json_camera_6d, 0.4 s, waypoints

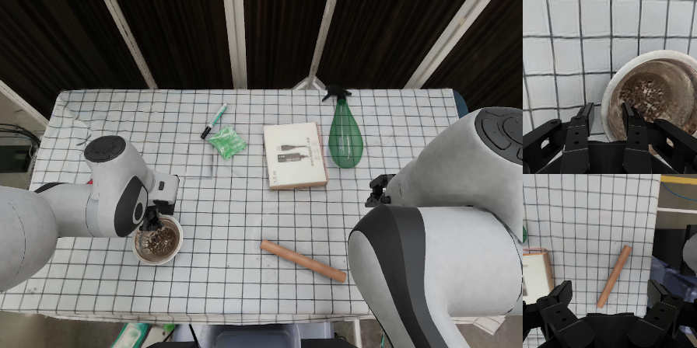R 210 100 540, 0 41 91, 4 91 -41, 85. L -276 116 798, -1 49 87, -3 87 -49, 33. Camera 838, 1 -38 -93
{"right": {"position": [0.210, 0.100, 0.540], "rotation": [0.999, -0.038, 0.022, 0.044, 0.913, -0.405], "gripper": 0.085}, "left": {"position": [-0.276, 0.116, 0.798], "rotation": [1.000, 0.028, -0.004, -0.026, 0.870, -0.493], "gripper": 0.033}}

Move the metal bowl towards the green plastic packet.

{"right": {"position": [0.210, 0.100, 0.540], "rotation": [0.999, -0.038, 0.022, 0.044, 0.913, -0.405], "gripper": 0.085}, "left": {"position": [-0.276, 0.115, 0.798], "rotation": [1.000, 0.029, -0.005, -0.027, 0.868, -0.495], "gripper": 0.000}}
